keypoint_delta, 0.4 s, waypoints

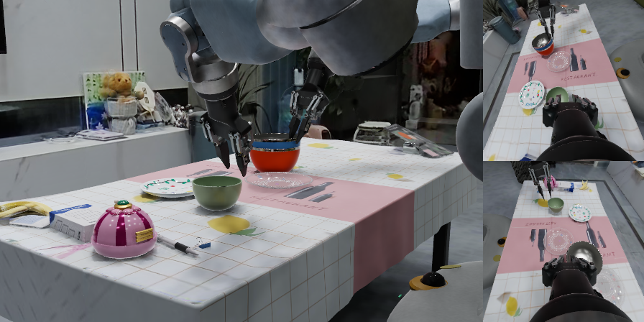R 120 193 1273, -37 87 -34, -75 -6 66, 19. L -11 200 980, 15 84 53, 76 24 -60, 37. Camera 281, 0 19 98, 100 0 0

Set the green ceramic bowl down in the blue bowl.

R516463480488505516480494519 L499533500497500501505503495
